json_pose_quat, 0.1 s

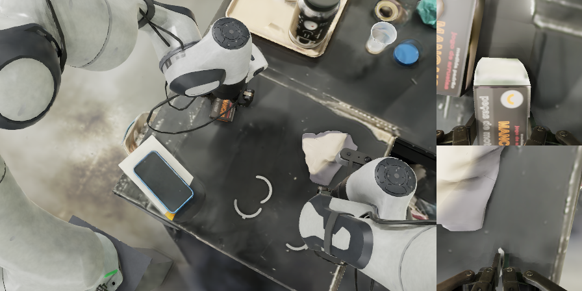R 399 -220 9, -1 -2 -100, 16 -99 2, 7. L 510 146 14, 0 0 -100, 24 -97 0, 61. Camera 159 -15 1009, 23 12 -97, 46 -89 0
{"right": {"position": [0.399, -0.220, 0.009], "rotation": [0.009, 0.997, 0.080, -0.004], "gripper": 0.007}, "left": {"position": [0.510, 0.146, 0.014], "rotation": [0.000, -0.993, -0.120, 0.000], "gripper": 0.061}}

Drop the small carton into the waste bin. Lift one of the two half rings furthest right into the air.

{"right": {"position": [0.403, -0.216, 0.049], "rotation": [0.009, 0.997, 0.081, 0.003], "gripper": 0.005}, "left": {"position": [0.510, 0.146, 0.045], "gripper": 0.021}}
